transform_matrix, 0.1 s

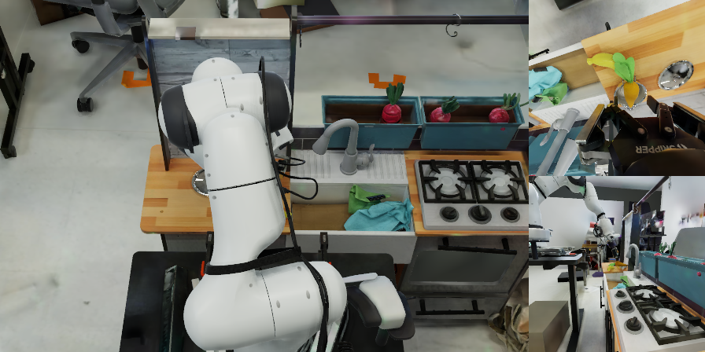R 603 43 86, 31 -5 -95, 22 98 2, 65. Camera -485 -23 1508, 60 3 -80, 5 -100 0
matrix: -0.925 0.217 0.311 0.603 0.213 0.976 -0.047 0.043 -0.314 0.023 -0.949 0.086; gripper: 0.065

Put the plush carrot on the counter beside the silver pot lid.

matrix: -0.925 0.171 0.338 0.619 0.160 0.985 -0.059 0.044 -0.343 -0.001 -0.939 0.057; gripper: 0.064
